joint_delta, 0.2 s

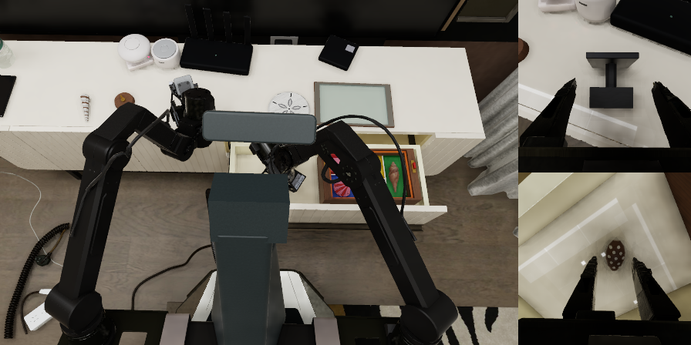R joints 39 137 -90 14 -33 67, 369 -91 67, 29 -19 -94, -54 -84 0, 40. L joints -29 123 -70 -48 45 -13, 523 183 217, 81 29 -51, 34 -94 1, 84. Camera -5 -12 1069, 36 0 -93, 3 -100 1

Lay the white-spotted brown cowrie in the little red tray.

R495512497490504500501 L500500500500500500501
